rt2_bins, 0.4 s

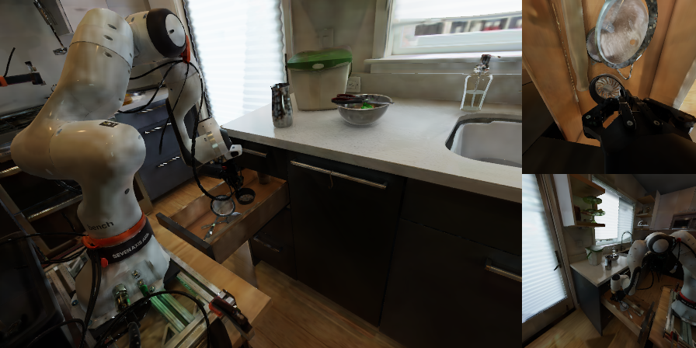R 505 184 -250, 13 -16 -98, 3 99 -16, 5. Camera -100 -567 370, 62 61 -50, 64 -76 -13

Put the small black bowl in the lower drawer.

0 128 128 120 128 128 128 255
